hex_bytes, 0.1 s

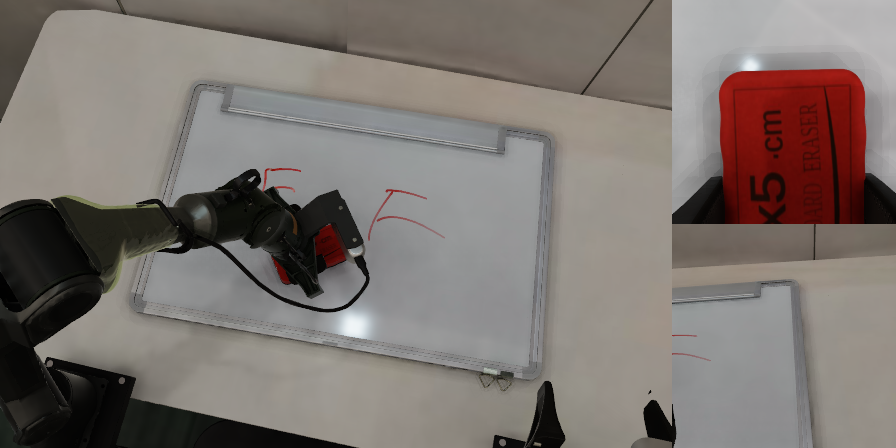R 262 656 48, 13 44 89, 99 4 -16, 100. L -40 892 284, 25 96 10, 40 -1 -91, 54. Camera 923, 0 94 35, 100 0 0

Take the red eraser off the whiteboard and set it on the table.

8008008008008008000008198007BA8068078008A2
